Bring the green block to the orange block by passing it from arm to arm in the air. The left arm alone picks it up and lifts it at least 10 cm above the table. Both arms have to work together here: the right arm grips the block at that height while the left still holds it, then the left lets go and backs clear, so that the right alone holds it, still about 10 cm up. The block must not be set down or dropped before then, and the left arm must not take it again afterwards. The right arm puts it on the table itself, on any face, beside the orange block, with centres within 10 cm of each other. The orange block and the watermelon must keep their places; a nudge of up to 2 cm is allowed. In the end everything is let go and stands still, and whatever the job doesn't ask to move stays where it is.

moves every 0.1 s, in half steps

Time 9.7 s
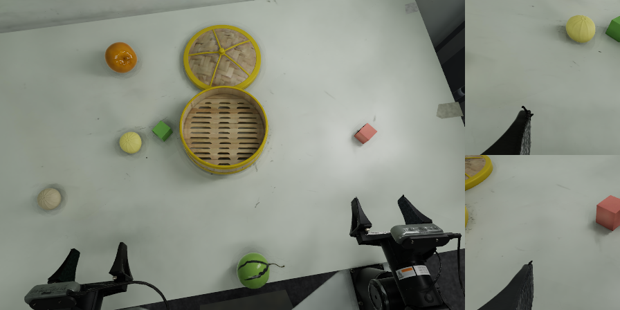C575 R577657273491539592599511505100 L432658249496543590598484512100

L501500504488502500495
L503500508476504500495
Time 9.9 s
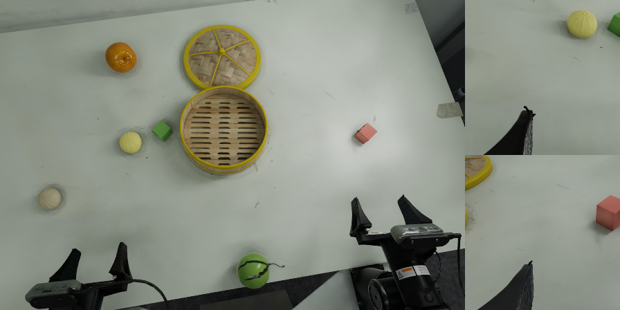C575 R577657273491539592599511505100 L432659249496547588598485513097

L508492525459508504494
L512484542448514507500
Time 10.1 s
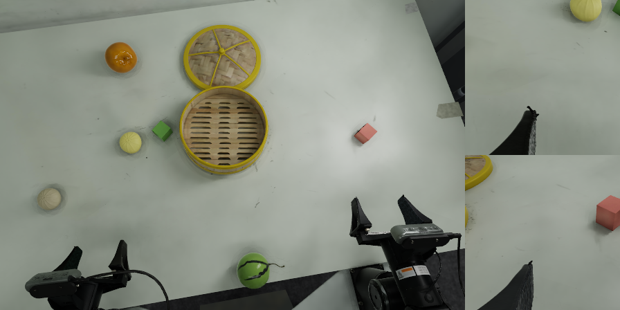C575 R577657273491539592599511505100 L433659251497559581598487513093

L520482572446524510494
L527482591445532514495
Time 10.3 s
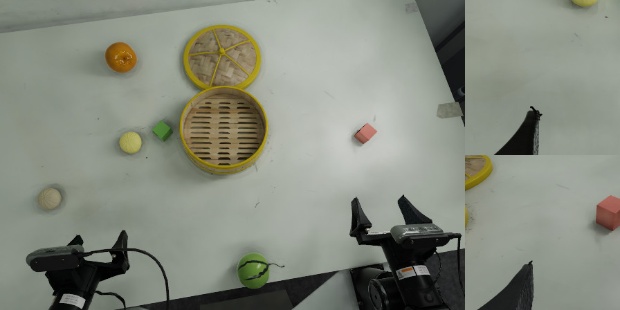C575 R577657273491539592599511505100 L434658257500571570599493508089

L537486617451542515493
L541490635458546514495
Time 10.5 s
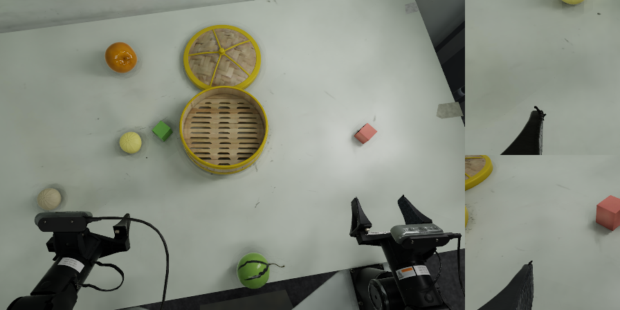C575 R577657273491539592599511505100 L436656264502579562600496501086

L547498644468552511494
L549504647474552510500
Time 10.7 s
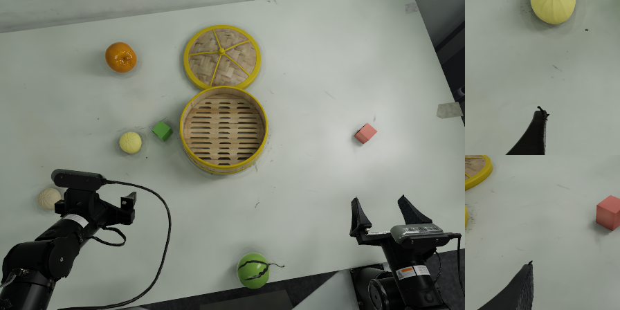C575 R577657273491539592599511505100 L439657280508586550599500484081

L551516645481554507494
L551522645487554506495
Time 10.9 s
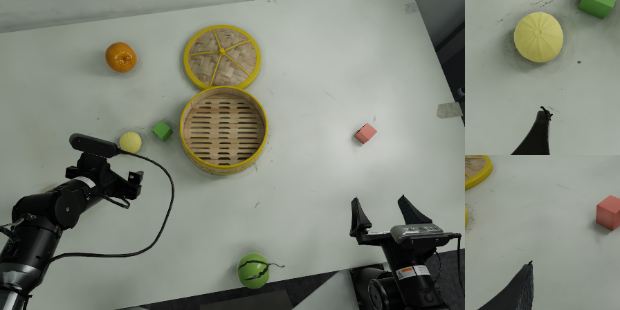C575 R577657273491539592599511505100 L443658293512589544595502470077

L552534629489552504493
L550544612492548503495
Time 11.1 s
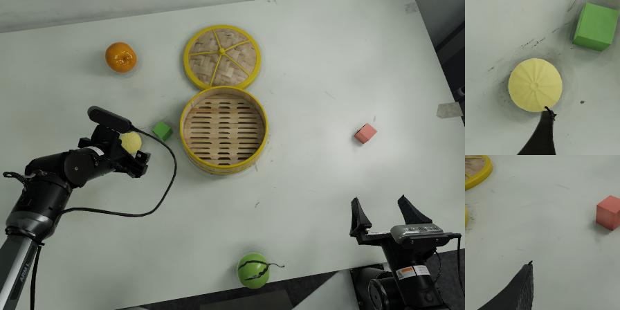C575 R577657273491539592599511505100 L446662304517591539590502456073

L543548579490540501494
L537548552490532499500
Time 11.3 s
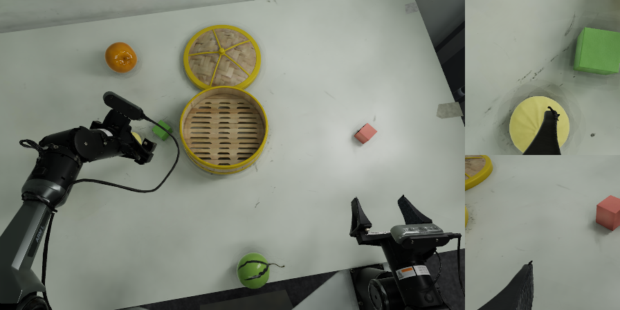C575 R577657273491539592599511505100 L448666311520592535585501447069

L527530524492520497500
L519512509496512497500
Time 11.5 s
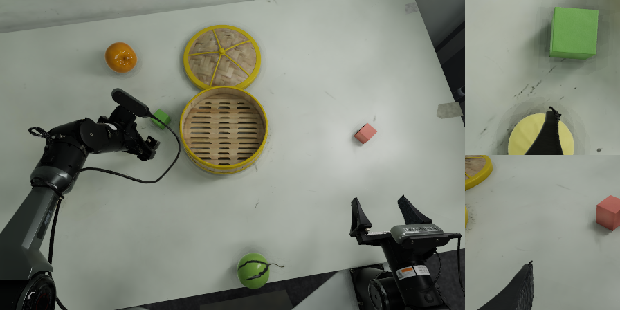C575 R577657273491539592599511505100 L449669313522592532582500443068

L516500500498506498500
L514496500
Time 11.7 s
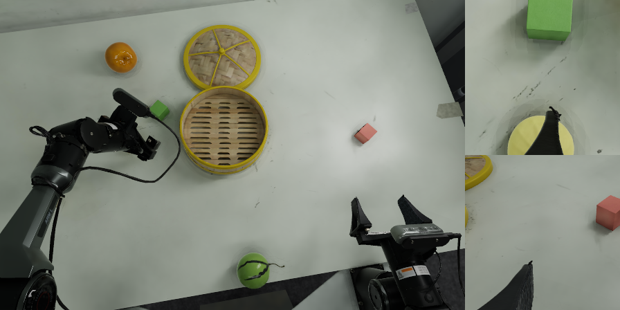C575 R577657273491539592599511505100 L449669313522592531582500442068

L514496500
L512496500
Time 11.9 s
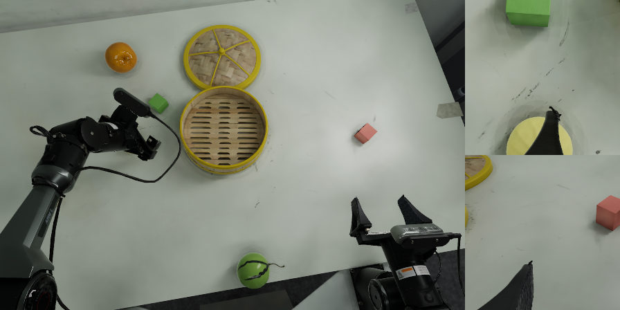C575 R577657273491539592599511505100 L450669313522592531581500442068

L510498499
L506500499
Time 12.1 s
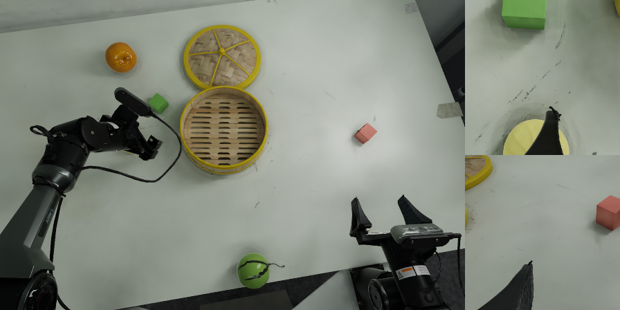C575 R577657273491539592599511505100 L451669313523592531581500442068

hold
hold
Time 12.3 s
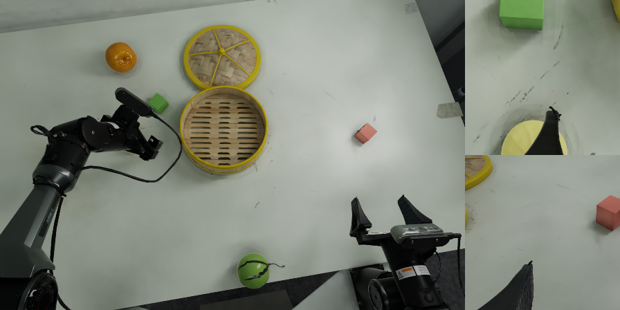C575 R577657273491539592599511505100 L451669313523592531581499441068

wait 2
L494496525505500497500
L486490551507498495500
